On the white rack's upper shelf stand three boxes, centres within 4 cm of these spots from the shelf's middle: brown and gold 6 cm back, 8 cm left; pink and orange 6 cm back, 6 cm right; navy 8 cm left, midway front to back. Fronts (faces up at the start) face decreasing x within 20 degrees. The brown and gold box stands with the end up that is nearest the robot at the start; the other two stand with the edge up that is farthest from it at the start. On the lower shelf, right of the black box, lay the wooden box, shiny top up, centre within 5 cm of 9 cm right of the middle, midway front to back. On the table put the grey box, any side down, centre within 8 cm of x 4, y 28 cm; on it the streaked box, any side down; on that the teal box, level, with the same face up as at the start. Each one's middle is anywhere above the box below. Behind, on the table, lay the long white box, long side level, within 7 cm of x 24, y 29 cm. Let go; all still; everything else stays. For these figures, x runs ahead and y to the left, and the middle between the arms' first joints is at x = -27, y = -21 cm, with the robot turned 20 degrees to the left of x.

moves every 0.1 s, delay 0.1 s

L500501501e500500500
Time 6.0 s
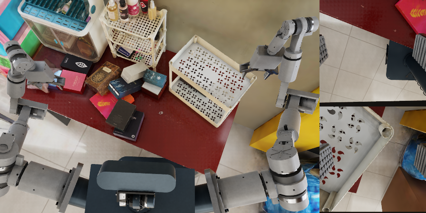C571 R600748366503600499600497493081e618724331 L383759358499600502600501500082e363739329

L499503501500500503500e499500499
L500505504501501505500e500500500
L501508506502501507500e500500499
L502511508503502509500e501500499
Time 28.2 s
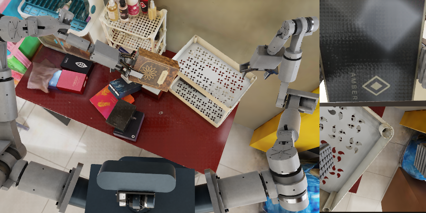C571 R600748366503600499600497493081e618724331 L484732365582553478495546589062e408631341

L514468506529521521490e552461448
L510469510525516518490e541472453
L506475510519511514490e529482463
L504484507512506507490e517490478
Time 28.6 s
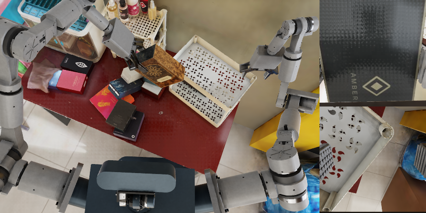C571 R600748366503600499600497493081e618724331 L489718368556581484517508598062e427615321

L502493503504501502490e506496491
L501498501
hold
hold
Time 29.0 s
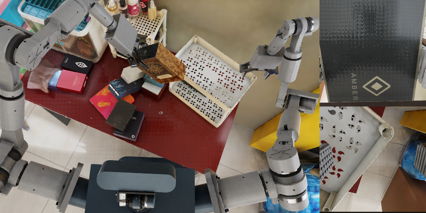C571 R600748366503600499600497493081e618724331 L490715369552584488520501598062e431613316

hold
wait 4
R491497504502496502500e496499502
R464489514506483507500e485495508
R429475524512468514500e471490515
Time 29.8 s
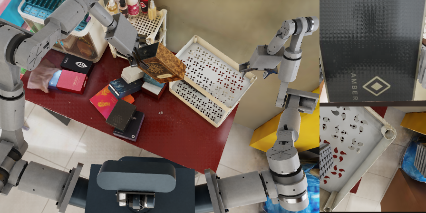C571 R596747368500600501600500499081e616723333 L490715369552584488520501598062e431613316

R401459524517458519500e459485519
R381442514521451521500e451479521
R377430496523449521500e448475519
R383425477523451520500e449473515
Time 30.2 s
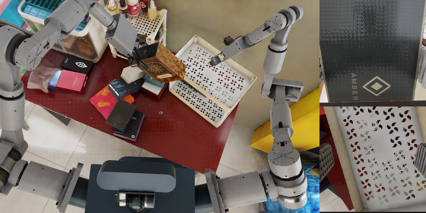C571 R553727377466592518576516564081e600717340 L490715369552584488520501598062e431613316

R398427464521456519500e453473511
R426441462516466515500e464478506
R457463473510480508500e478485503
R485486490504493503500e491493501
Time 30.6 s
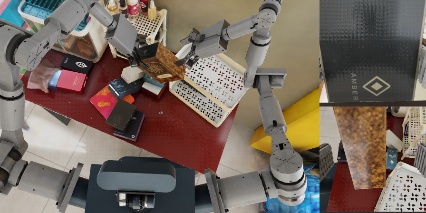C571 R514700365436575513524503597081e583707345 L490715369552584488520501598062e431613316

R497498498
hold
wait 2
R496504501
R492508502
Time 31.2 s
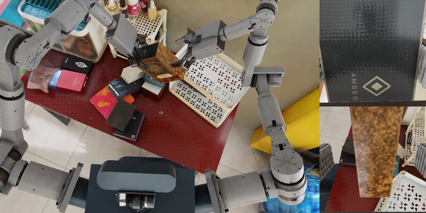C571 R511698364434574512520501598081e581706345 L490715369552584488520501598062e431613316

R491510502
R490510502
R490510501
R491509501
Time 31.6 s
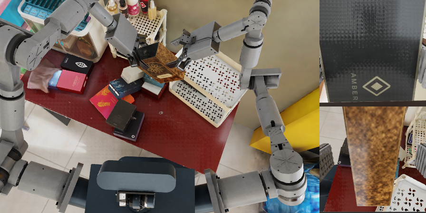C571 R508702365434574513520501598081e580709344 L490715369552584488520501598062e431613316

R493508501
R496505501
R496505501
R495505501
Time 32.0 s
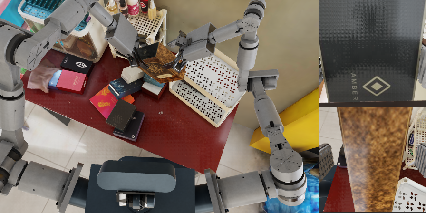C571 R505705366434574512520501598081e579711343 L490715369552584488520501598062e431613316

R495506500
R495506500
R496505500
R496504500
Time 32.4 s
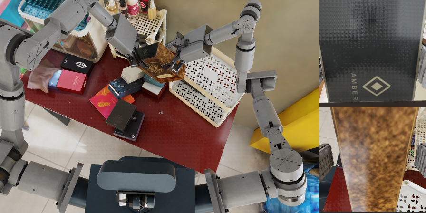C571 R503707366434574512520501598081e578713342 L490715369552584488520501598062e431613316

R496504500
R497504501
R498504501
R498503500
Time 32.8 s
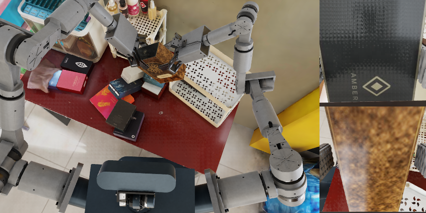C571 R502709366434574512520501598081e578714342 L490715369552584488520501598062e431613316

R498503500
R498502500
R498502500
R498502500
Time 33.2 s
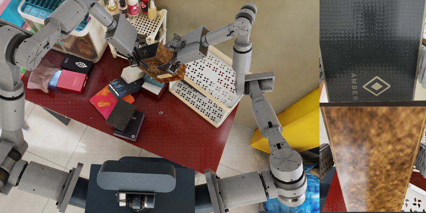C571 R501710366434574512520501598081e578715342 L490715369552584488520501598062e431613316

R498502500
R498502500
R498502500
R498502500
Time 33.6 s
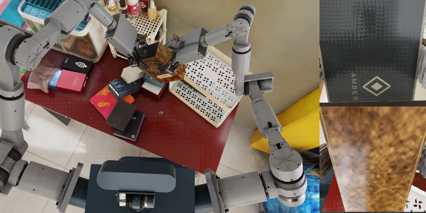C571 R500710367434574512520501598081e577716341 L490715369552584488520501598062e431613316

R499502500
R499502500
R498501501
R498501500
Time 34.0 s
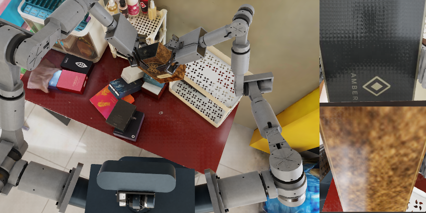C571 R499711367434574512520501598081e577716341 L490715369552584488520501598062e431613316

R499502500
hold
hold
hold
